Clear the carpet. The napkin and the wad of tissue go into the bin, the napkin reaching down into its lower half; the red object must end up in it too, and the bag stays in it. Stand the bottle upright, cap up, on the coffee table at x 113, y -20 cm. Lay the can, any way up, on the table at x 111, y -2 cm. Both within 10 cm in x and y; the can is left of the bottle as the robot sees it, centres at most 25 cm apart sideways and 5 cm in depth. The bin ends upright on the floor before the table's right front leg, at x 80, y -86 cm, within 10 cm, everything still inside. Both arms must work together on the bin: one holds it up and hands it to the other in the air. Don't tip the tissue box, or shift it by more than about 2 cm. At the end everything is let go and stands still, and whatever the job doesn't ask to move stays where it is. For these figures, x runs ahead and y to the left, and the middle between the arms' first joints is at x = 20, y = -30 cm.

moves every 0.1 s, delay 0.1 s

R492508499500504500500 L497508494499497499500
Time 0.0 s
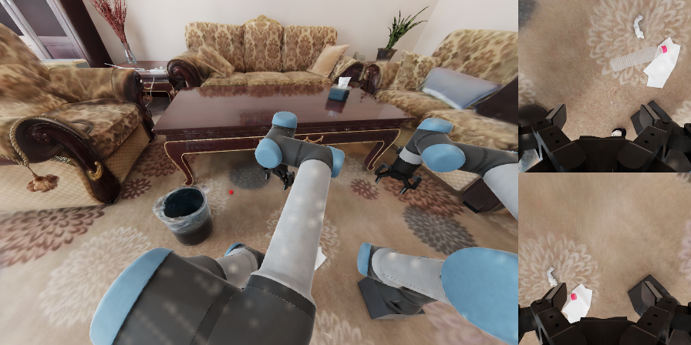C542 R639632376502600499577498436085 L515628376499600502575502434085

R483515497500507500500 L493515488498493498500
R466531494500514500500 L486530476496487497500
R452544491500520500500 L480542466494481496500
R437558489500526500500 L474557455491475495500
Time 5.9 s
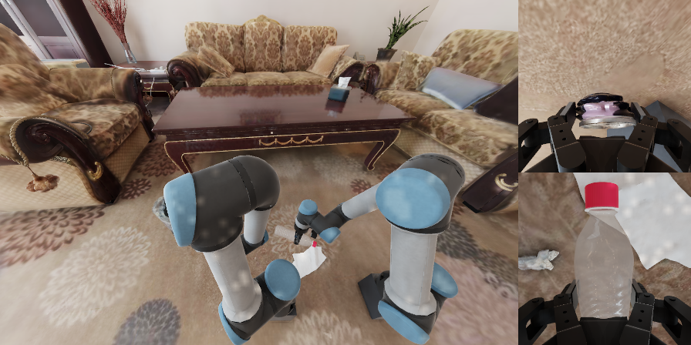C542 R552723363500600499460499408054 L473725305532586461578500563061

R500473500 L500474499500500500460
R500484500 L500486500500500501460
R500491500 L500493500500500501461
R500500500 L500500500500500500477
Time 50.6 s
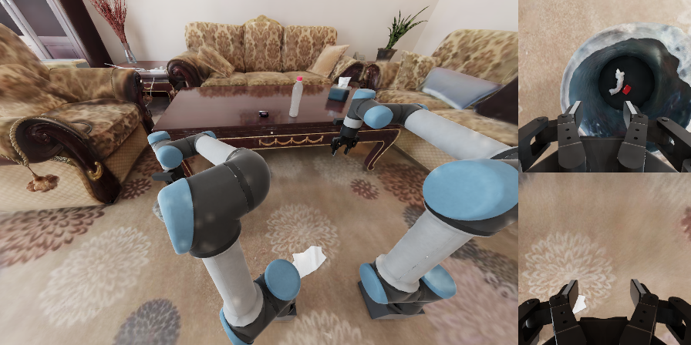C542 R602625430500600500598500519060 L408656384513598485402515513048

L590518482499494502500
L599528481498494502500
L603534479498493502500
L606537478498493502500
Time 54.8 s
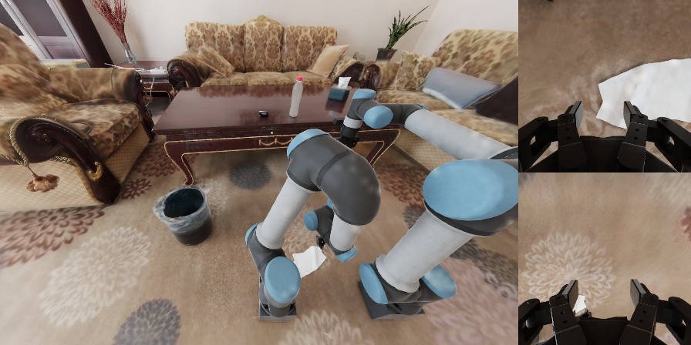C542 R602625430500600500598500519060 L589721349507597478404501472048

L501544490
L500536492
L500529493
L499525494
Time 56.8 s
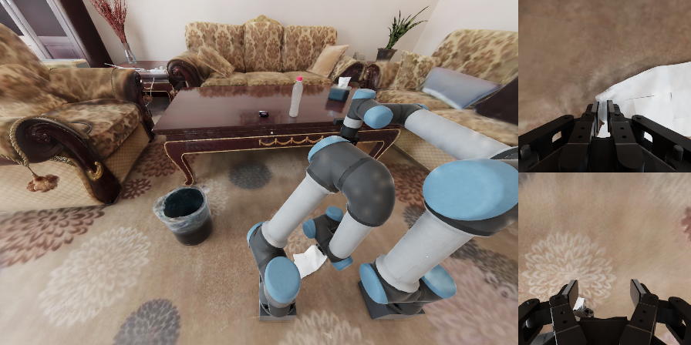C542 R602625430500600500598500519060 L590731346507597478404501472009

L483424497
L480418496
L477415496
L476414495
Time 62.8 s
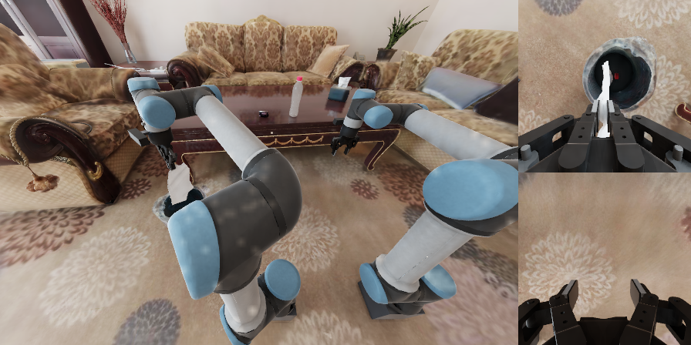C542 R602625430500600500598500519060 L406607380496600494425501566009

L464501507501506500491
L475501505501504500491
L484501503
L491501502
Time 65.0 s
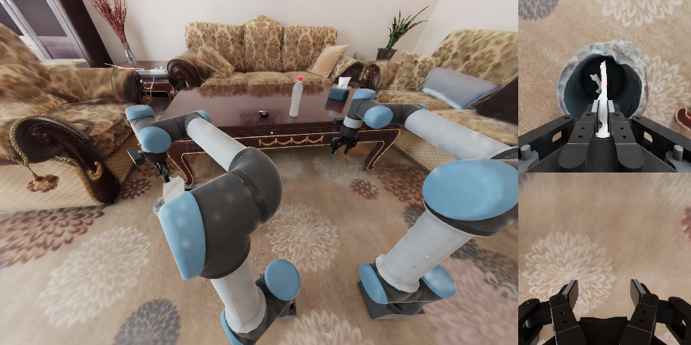C542 R602625430500600500598500519060 L394632382495600495430500571009

L502601497
L502602497
L502602497
L502596497
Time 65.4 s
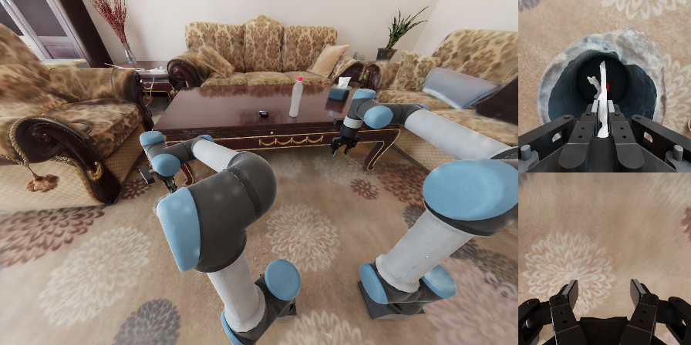C542 R602625430500600500598500519060 L394656382495600496430500571009

L502590496
L502582497
L502577497
L502565497
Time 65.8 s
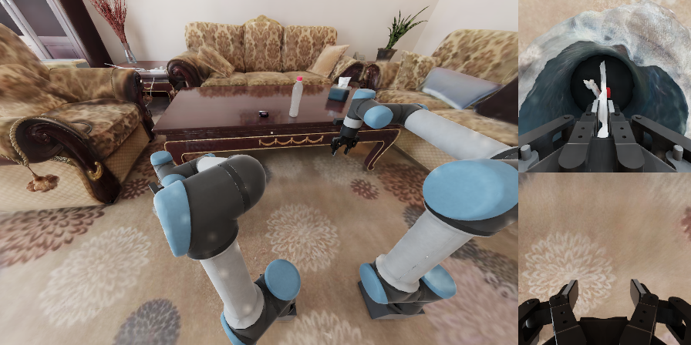C542 R602625430500600500598500519060 L394677382495600496430500571009

L502555497
L502539497499500500536
L502525497499500500536
L502514498499500500536
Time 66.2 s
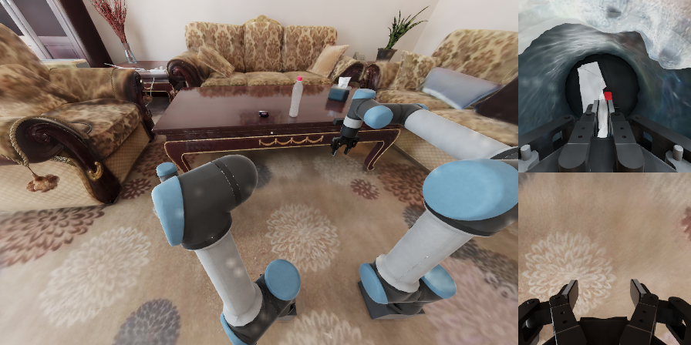C542 R602625430500600500598500519060 L394691382495600496430500571009

L502507498499500500536
L502504498499500500525
L502503499499500499510
L502501499
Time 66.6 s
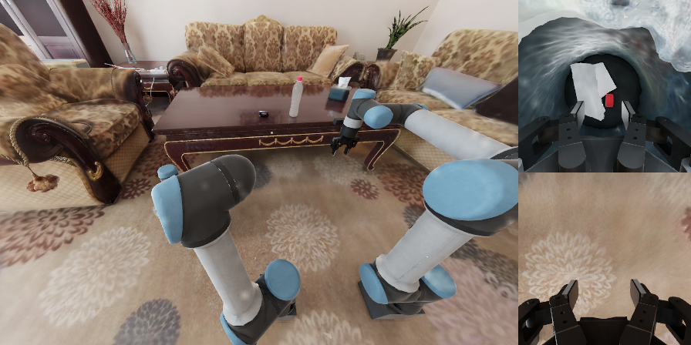C542 R602625430500600500598500519060 L394693381495600495430500571045

hold
hold
hold
L500498502
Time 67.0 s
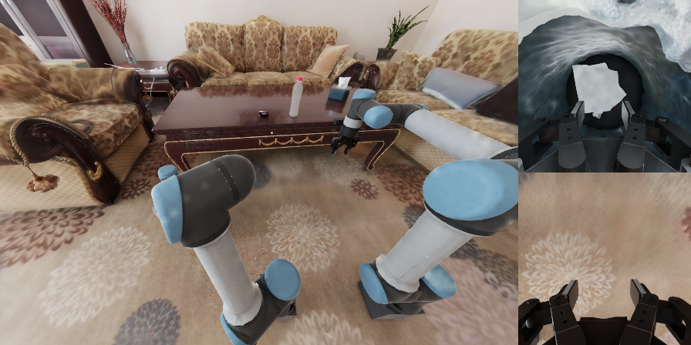C542 R602625430500600500598500519060 L394694381496600494430501571045

L499498502
L499498502
L499499501
hold
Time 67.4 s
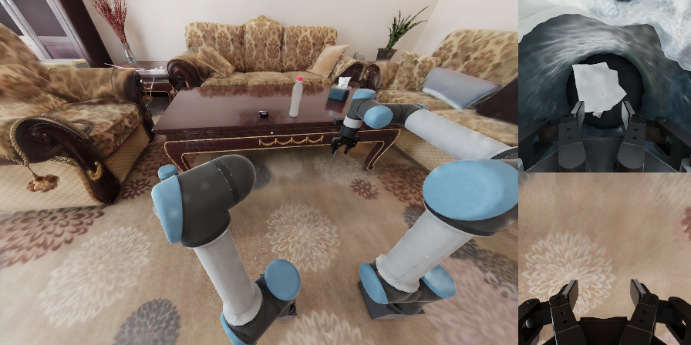C542 R602625430500600500598500519060 L395693381496600494430501571045

L499490500
L499480500
L499460500501500501505
L500443500501500501505
L499426501501500501509
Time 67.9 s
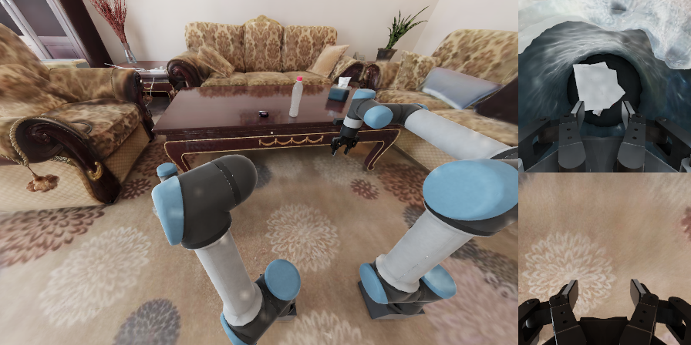C542 R602625430500600500598500519060 L394689381496600495430501571045

L499415501500500500509
L494419509501500500506
L489426516501500499506
L478445531502500498500
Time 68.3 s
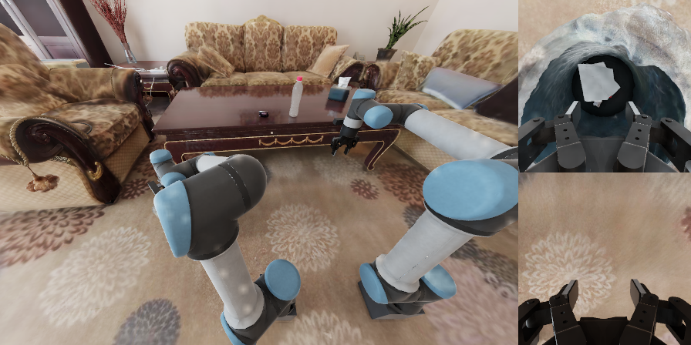C542 R602625430500600500598500519060 L394671382496600495430501571053

L469461545503500497500
L462477553503500497500
L459489557503500496500
L463497550503500497500
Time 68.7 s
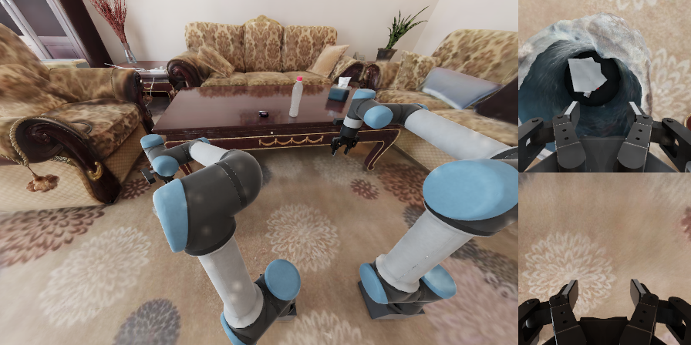C542 R602625430500600500598500519060 L387660392498600497430500571055

L469501542502500497500
L478502527
L486502516
L492502507
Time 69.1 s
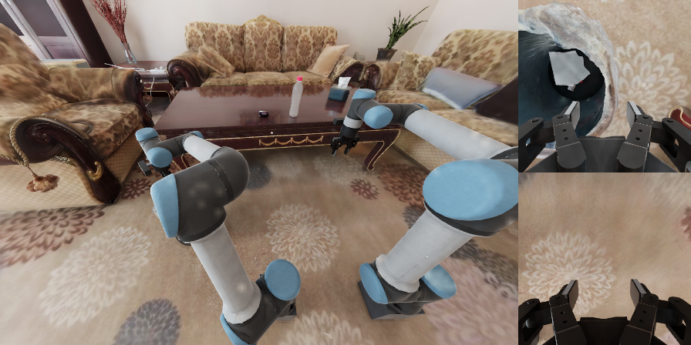C542 R602625430500600500598500519060 L380659403500600499430500572055

L495502502
L497502499
L498502498
L499502498
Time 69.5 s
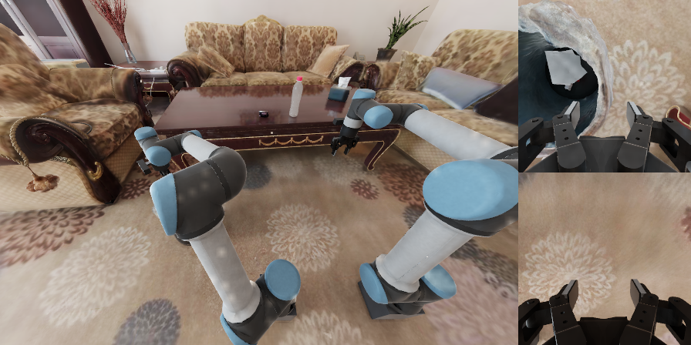C542 R602625430500600500598500519060 L379659405501600499430501571055

hold
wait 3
L501509500
L501517500
L501532501
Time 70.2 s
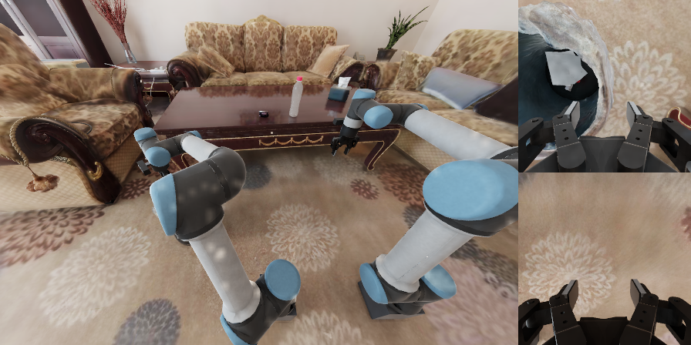C542 R602625430500600500598500519060 L378660404501600499430501571055

L501545501
L501551501
L501553501
L501546501
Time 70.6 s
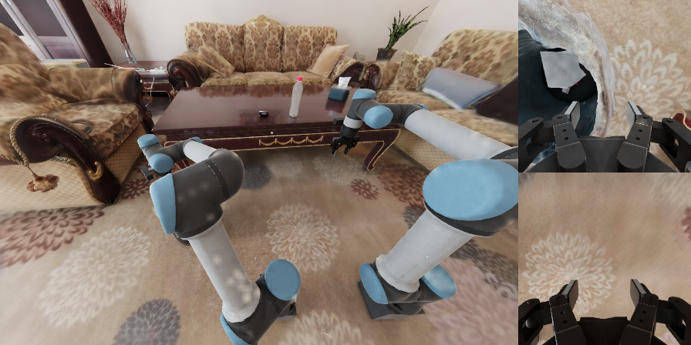C542 R602625430500600500598500519060 L378669404501600499430501571055

L501540501
L501528501500500500481
L501518501500500500481
L501510501500500500463
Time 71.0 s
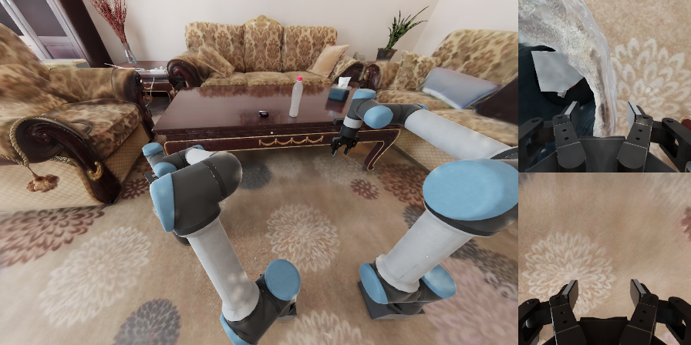C542 R602625430500600500598500519060 L378679404501600499430501571055

L501505501500500500463
L501502501500500500464
L501500501500500500468
L501498501500500500479
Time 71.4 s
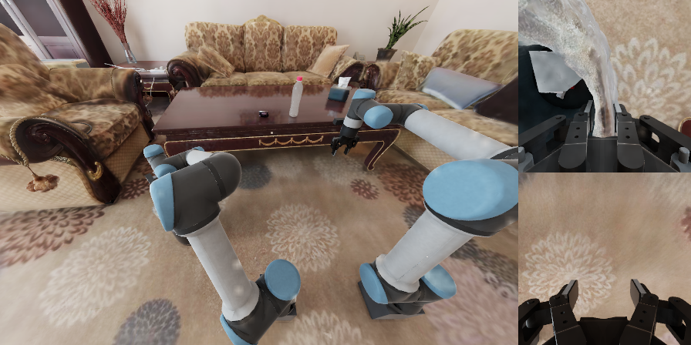C542 R602625430500600500598500519060 L378681404501600500430501571020

L501497501500500500482
L501487501500500500494
L501477501
L500461501
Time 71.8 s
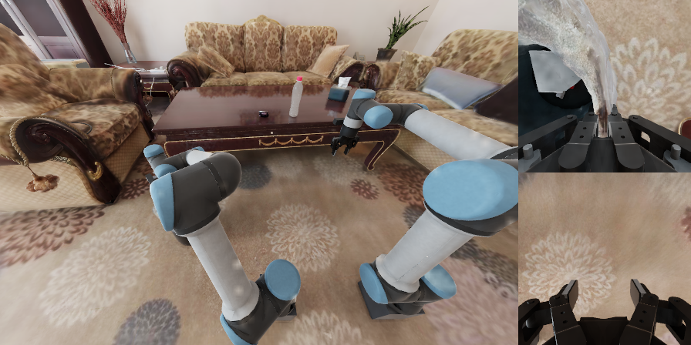C542 R602625430500600500598500519060 L379681404501600499430501571004

L500447501
L499445501
L500447501
L500460501
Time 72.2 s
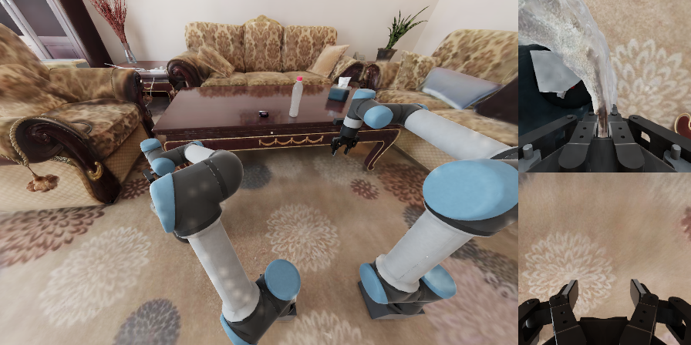C542 R602625430500600500598500519060 L379672404501600499430502571004

L500471501
L500481501
L499487501
L499490502
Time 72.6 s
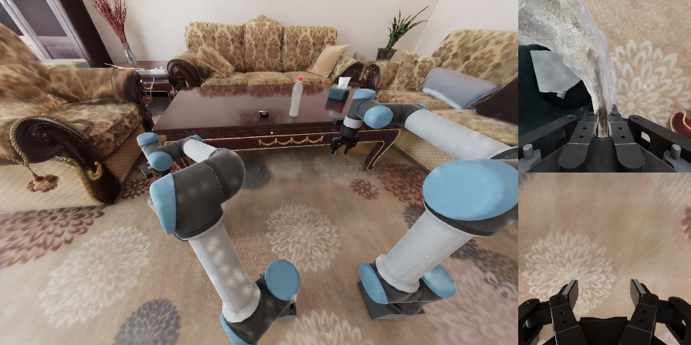C542 R602625430500600500598500519060 L379665404501600499430502571004

L499491502
L499492501
L500494501
L500497501
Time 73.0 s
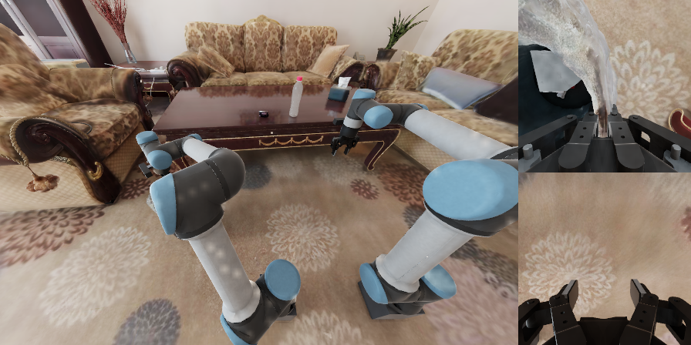C542 R602625430500600500598500519060 L379664405501600499430501571004

hold
hold
hold
hold
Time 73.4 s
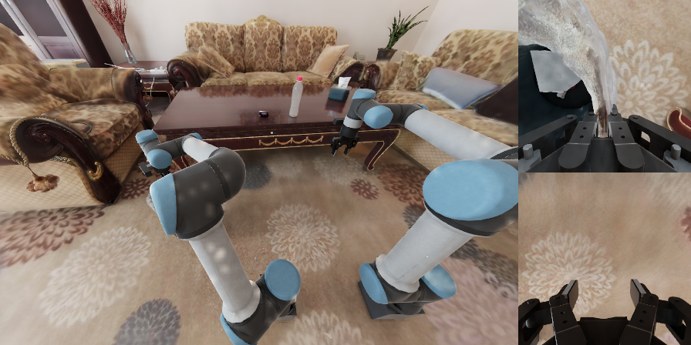C542 R602625430500600500598500519060 L379663405500600500430501571004

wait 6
L511501499500498500496
L521501499500496500496
L542500499500493500496
L559498500500490500496
L576497500500487500496
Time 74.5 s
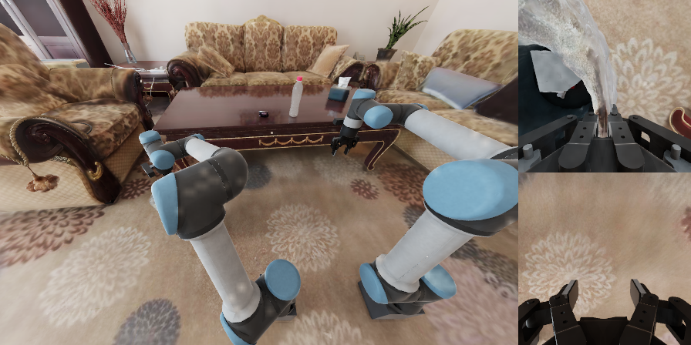C542 R602625430500600500598500519060 L383664405501600499428501569004

L588496500500485500496
L596496499500483500496
L600496499500482500496
L602496498501482500496
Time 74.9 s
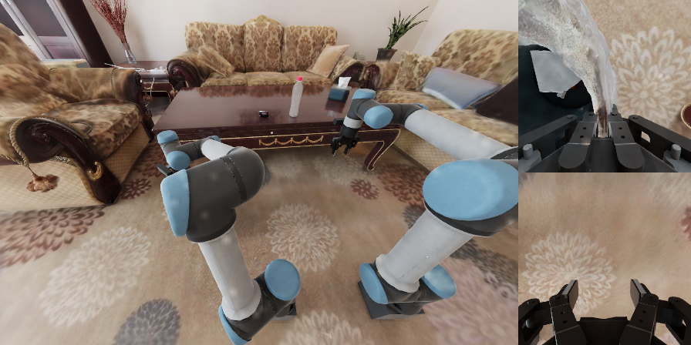C542 R602625430500600500598500519060 L403663405501600499420501560004

L603496498501482500496
L604497498501482500496
L604497498500482500496
L604497498500482500496
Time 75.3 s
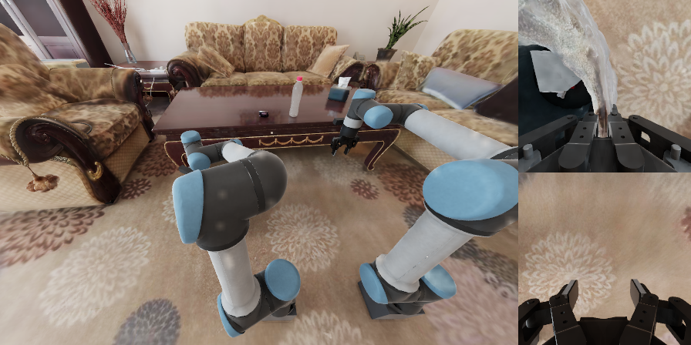C542 R602625430500600500598500519060 L428663405501600500412501548004

L604497498500482501496
L604497498500482501496
L603497498500482501496
L603497497500482500496
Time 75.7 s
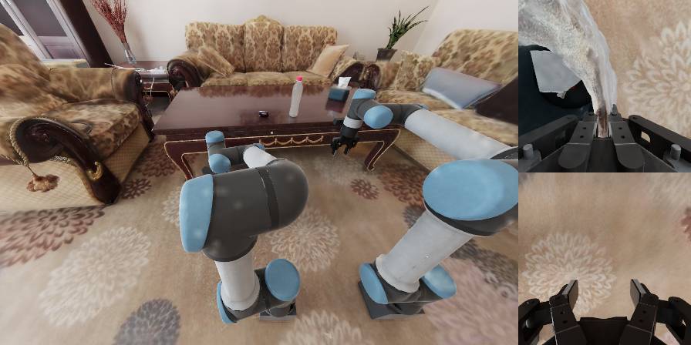C542 R602625430500600500598500519060 L453662404500600499406501534004

L603497497501482500496
L603497497501483500496
L603497497501483500496
L603497497500483500496
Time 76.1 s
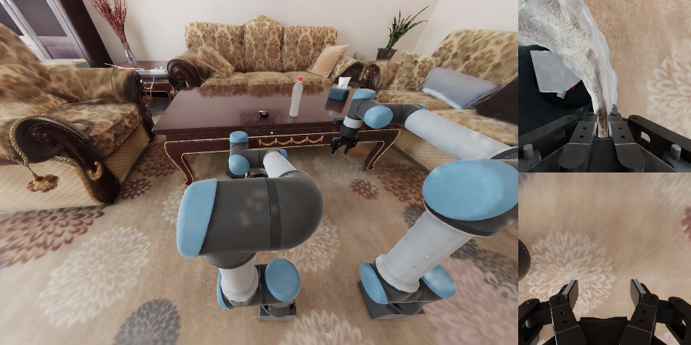C542 R602625430500600500598500519060 L478662404500600500402500520004

L603497497500483500496
R500504493 L604497496500483500496
R499509487 L604497496500483500496
R497518474 L604497495500483500496
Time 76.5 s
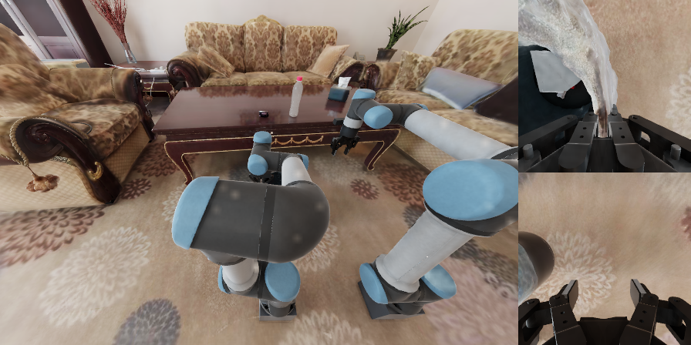C542 R602625430500600500598500519060 L503661404500600500400500506004

R495525464 L603498495500483500496
R494530457 L597498495500484500496
R493532453 L591498496500485500496
R494528458 L575498496500487500496
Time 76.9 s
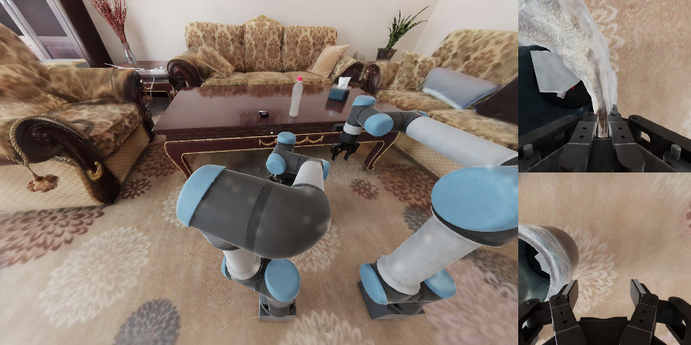C542 R601631422500600500598500519060 L527661403500600500400500492004

R495524465 L561498498500490500496
R496516476 L541498499500493500496
R497510485 L525498500500496500496
R498505491 L514498500
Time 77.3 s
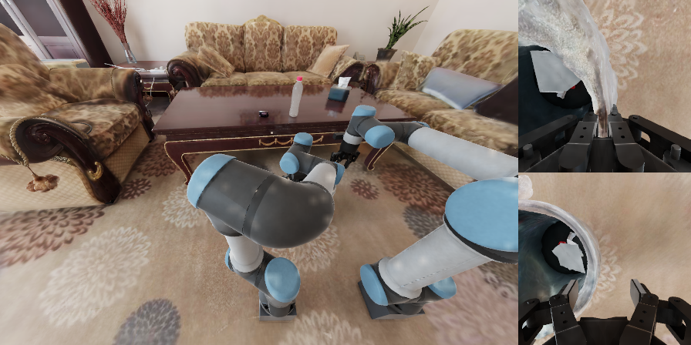C542 R600637414500600500598500519060 L543661402500600500402500483004

R499502495 L507498500
R499500498 L503498500
L502498501
L501498501
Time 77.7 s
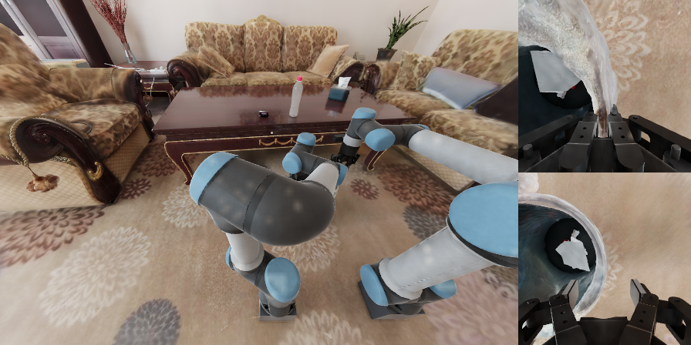C542 R600638412500600500598500519060 L545661402500600500402500481004

L501498501
hold
hold
hold
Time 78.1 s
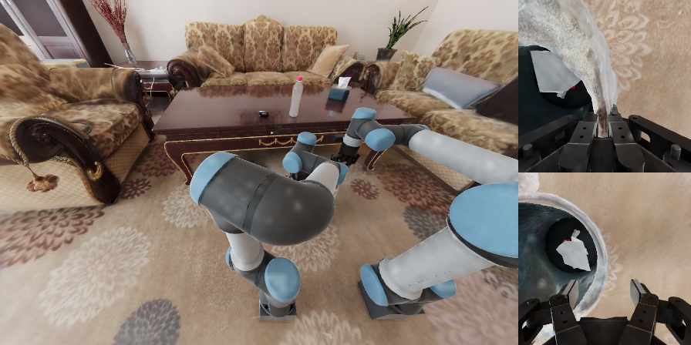C542 R600638412500600500598500519060 L545660402500600500402500481004

hold
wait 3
R501510500
R500519499
R500536499
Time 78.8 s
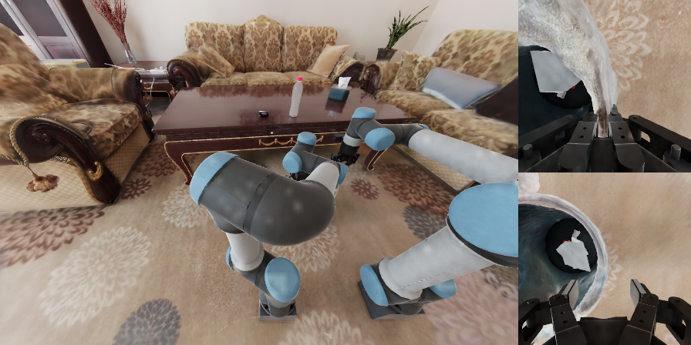C542 R600638412500600500598500519060 L545660402500600500402500481004

R500550499
R500555499
R500557499
R500550499
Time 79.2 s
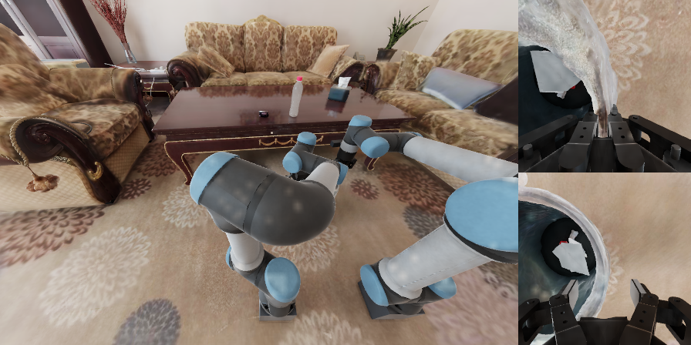C542 R600648412500600500598500519060 L545660402500600500402500481004

R500543499
R500530499500500500476
R500519498500500500476
R500511498500500500460
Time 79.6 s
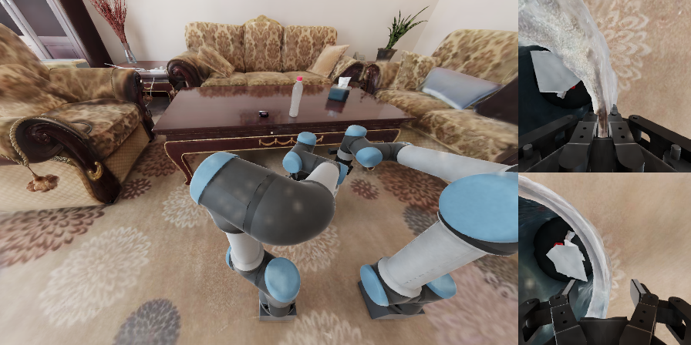C542 R600658412500600500598500519060 L545660402500600500402500481004

R500506498500500500460
R500503499500500500460
R500502499500500500471
R500501499500500500473
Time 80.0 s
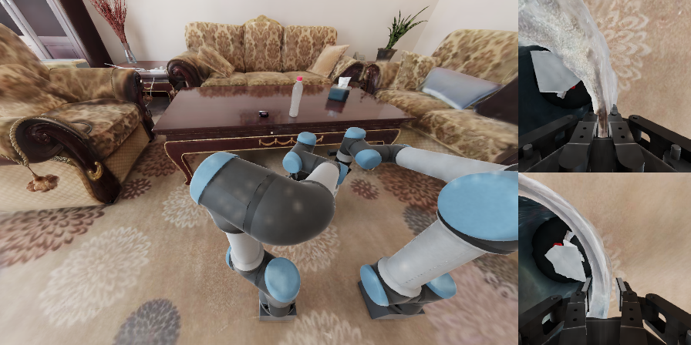C542 R600659412500600500598500519024 L545660402500600500402500481004

R500500499500500500480
R500499499500500500486
R500499500500500500492
hold
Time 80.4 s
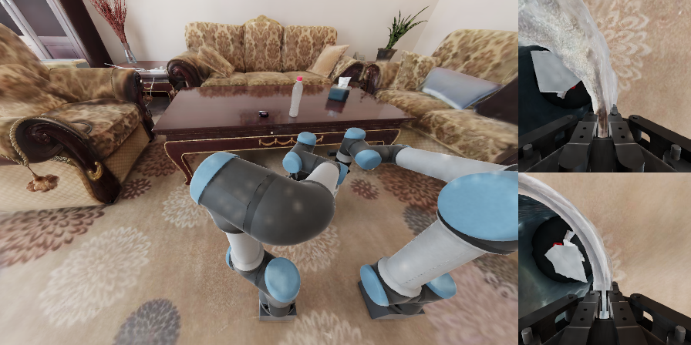C542 R599660412500600500598500519004 L545660402500600500402500481004

hold
L499500500500500500540
L499500500500500500540
L499500500500500500540
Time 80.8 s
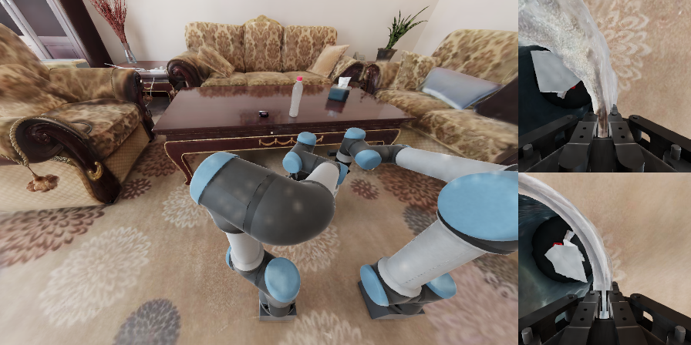C542 R599660412500600500598500519004 L545660402500600500402500481004

L499500500500500500540
L499489500500500500538
L500478500500500500523
L495457498500500500512
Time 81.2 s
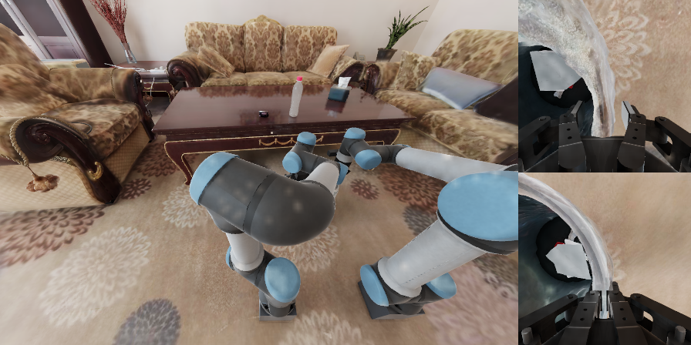C542 R600660412500600500598500519004 L545660402500600500402500481044

L491440497500500500512
L479432493
L469430489
L467441488
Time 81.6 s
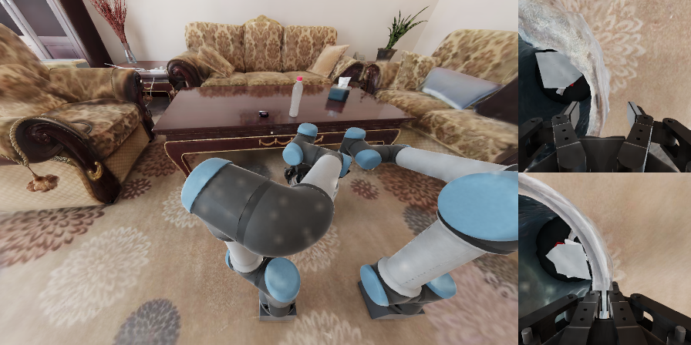C542 R600660412500600500598500519004 L543648401500600499402500481056

L468452488
L476467491
L485479494
L492488497
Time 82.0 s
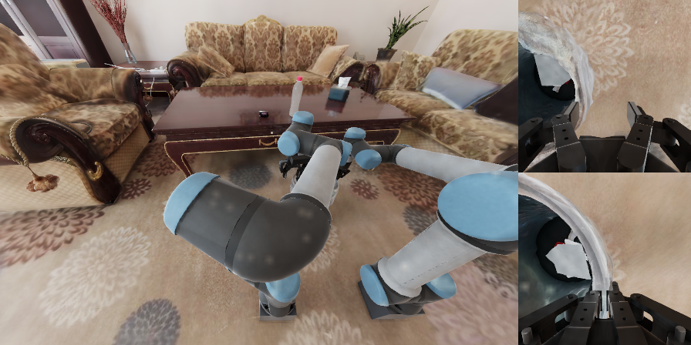C542 R600659412500600500598500519004 L535637399500600499402500481056

L496493499
L498495500
L499496500
L500497500
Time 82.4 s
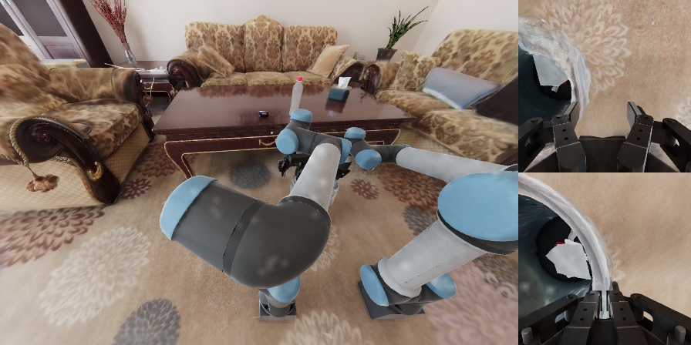C542 R600659412500600500598500519004 L534635398500600499402500481056

hold
hold
hold
R511500502
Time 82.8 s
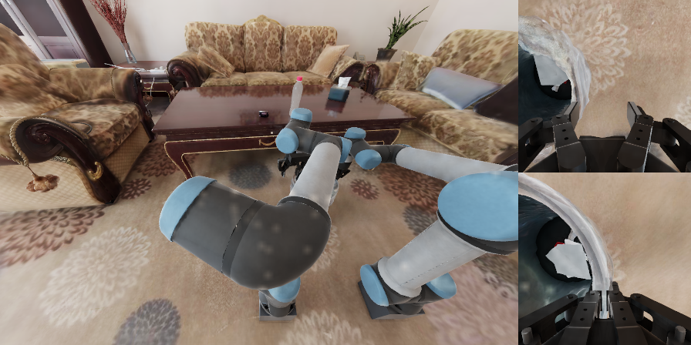C542 R600659412500600500598500519004 L534634398500600500402500481056

R522501504500502500496
R543501507500504500496
R560502510500506500496
R578502513499508500496
R590503515499509500496
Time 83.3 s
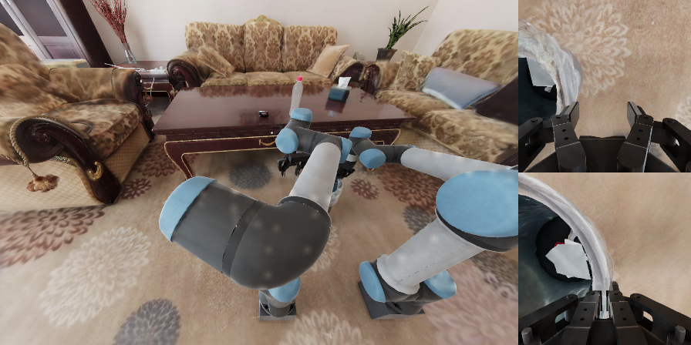C542 R608659414500600500599500516004 L534634398500600500402500481056

R597503516499510500496
R602504516499511500496
R604504516500511500496
R605504517500511500496
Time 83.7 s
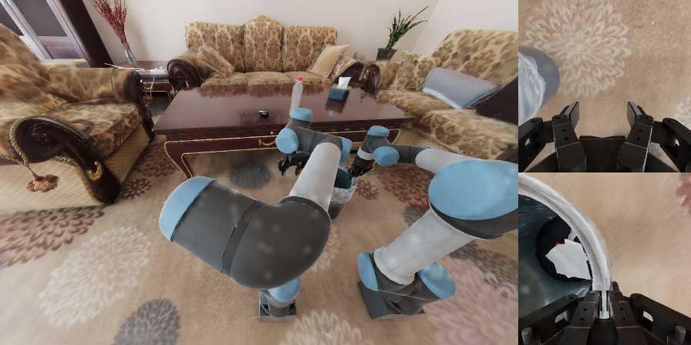C542 R631660418500600500600500507004 L534634398500600500402500481056

R605504518500511500496
R606504518500511500496
R606504518499511500496
R606504518499511500496
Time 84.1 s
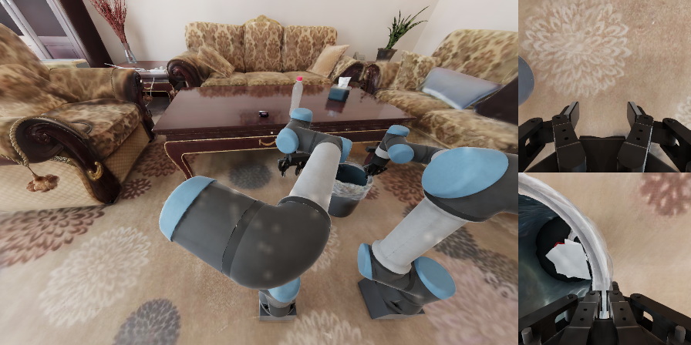C542 R656660422500600500600500498004 L534634398500600500402500481056

R606504518499511500496
R606504518499510500496
R606504518499510500496
R606505518499510500496
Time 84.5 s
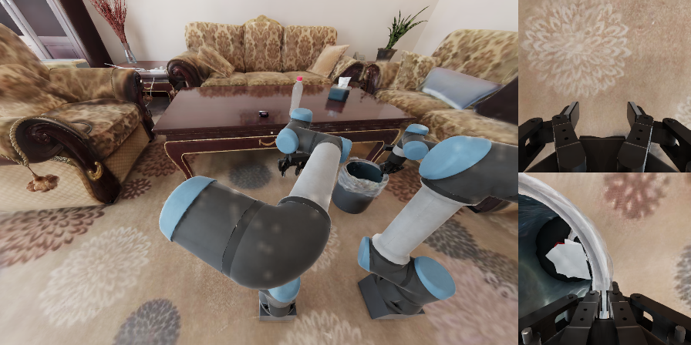C542 R681661427500600500599500489004 L534634398500600500402500481056

R606505518499511500496
R606505518500511500496
R606505518500511500496
R606505518500511500496
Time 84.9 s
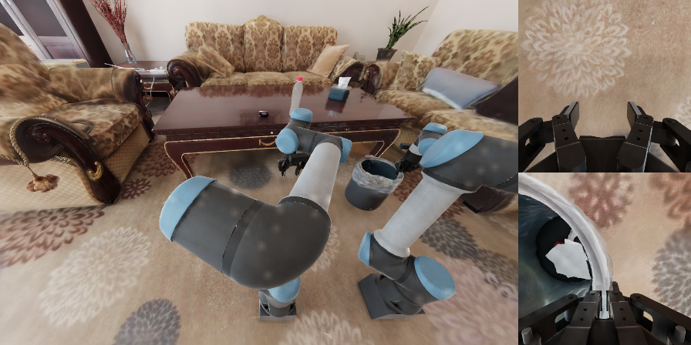C542 R707661432501600500598500480004 L534634398500600500402500481056

R600506516499510500496
R593507515499510501496
R575516512499508501496
R559525509499506501496
